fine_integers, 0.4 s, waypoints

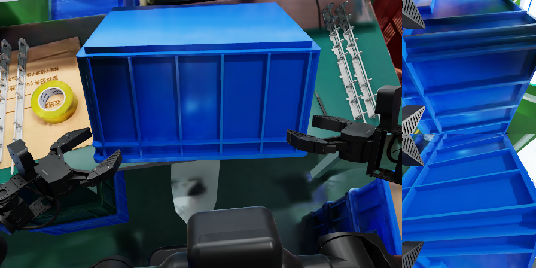R 323 -186 330, 51 68 -52, 44 -73 -53, 108. L 341 234 307, 63 -71 -32, -65 -70 30, 108. Camera 37 37 1091, 35 -2 -94, -9 -100 -2
32277,-18596,33026,-22376,-2998,-8889,10780,34136,23373,30711,20567,-5566,12827,10780

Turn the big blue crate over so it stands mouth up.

30144,-17672,35810,-21426,-4448,-10118,10777,31671,21955,33797,20478,-5512,12820,10768
